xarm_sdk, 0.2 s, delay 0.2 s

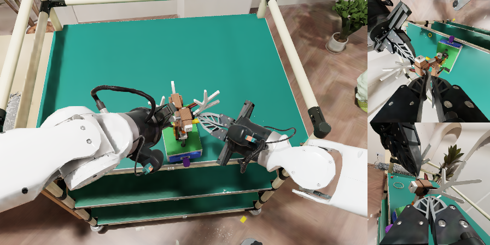R 520 -61 188, 63 75 -21, 73 -49 47, 0. L 508 12 211, 56 -48 -68, -14 76 -64, 8. Camera 179 6 746, 51 -5 -86, -9 -100 1
right.set_servo_cartesian([520.2, -61.3, 187.7, 114.2, -59.0, 118.7])
right.set_gripper_position(0)
left.set_servo_cartesian([508.1, 11.5, 210.7, -136.8, 20.8, -151.4])
left.set_gripper_position(84)

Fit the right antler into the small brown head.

left.set_servo_cartesian([509.8, 4.3, 210.2, -137.1, 21.0, -151.3])
left.set_gripper_position(0)
